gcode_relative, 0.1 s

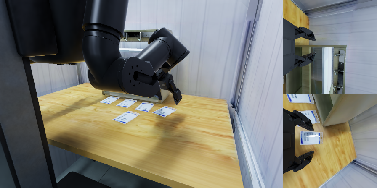R 331 -284 50, 45 -16 -88, -33 -95 0, 87. L 387 176 247, 99 -2 -12, -2 -100 0, 55. Camera -373 -448 329, 87 39 -31, 41 -91 0

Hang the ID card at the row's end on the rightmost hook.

T1 G91 G1 X-1.7 Y6.1 Z-5.6 A0.6 B1.2 C0.2 S87.3
T2 G91 G1 X-0.4 Y1.4 Z-1.1 A-0.3 B0.2 C0.4 S54.5
